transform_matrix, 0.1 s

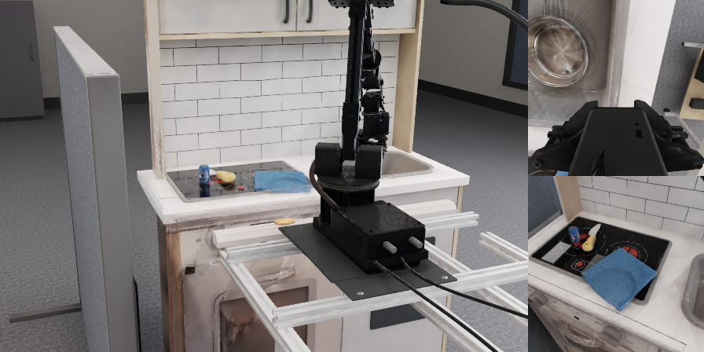R 248 -179 111, -1 0 -100, -99 -12 1, 35. Camera -810 433 454, 90 -32 -30, -34 -94 0
matrix: 0.119 -0.993 -0.009 0.248 -0.993 -0.119 0.002 -0.179 -0.003 0.009 -1.000 0.111; gripper: 0.035

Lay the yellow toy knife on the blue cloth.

matrix: 0.404 -0.914 0.030 0.269 -0.914 -0.404 -0.019 -0.128 0.029 -0.019 -0.999 0.123; gripper: 0.036
